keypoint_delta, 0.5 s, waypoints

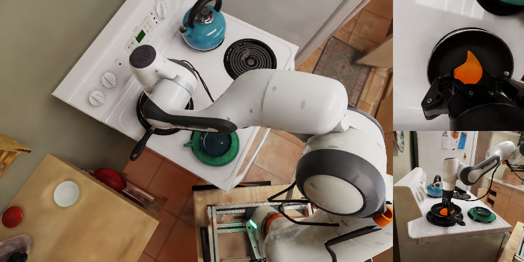R -122 728 278, 1 100 0, -33 1 -95, 81. Camera 749, 1 97 22, 100 -1 0

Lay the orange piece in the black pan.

R496502503494499487502501520
